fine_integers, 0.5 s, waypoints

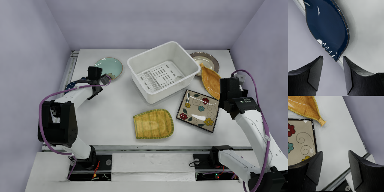R 233 -387 175, 50 -60 -62, -46 -80 39, 51. L 363 384 84, 46 45 -76, -56 -52 -64, 41. Camera -115 46 863, 50 -1 -87, -1 -100 0
23343,-38676,17488,23819,-4120,8907,5067,36274,38391,8408,-22720,9724,-3385,4086

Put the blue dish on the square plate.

23358,-38575,17428,23800,-4147,8899,5096,36419,38491,1504,-22888,9891,-3330,3982
